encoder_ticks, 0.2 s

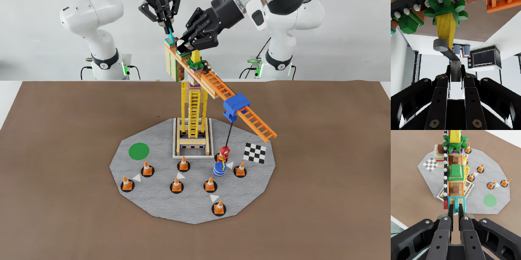R joints 31 -43 12 -137 2 128 11, 330 -88 400, 46 29 -84, 53 -85 -1, 10. L joints -5 -12 -30 -108 -54 128 -112, 472 -49 450, 16 -77 -61, 98 21 0, 17. Camera 1055 -45 890, -59 4 -81, 3 100 3
2402,1556,2180,485,2069,3506,2172,10,1992,1911,1708,814,1429,3506,775,17

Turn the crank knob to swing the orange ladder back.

2402,1556,2180,485,2069,3506,2172,10,1992,1911,1708,814,1429,3506,775,6
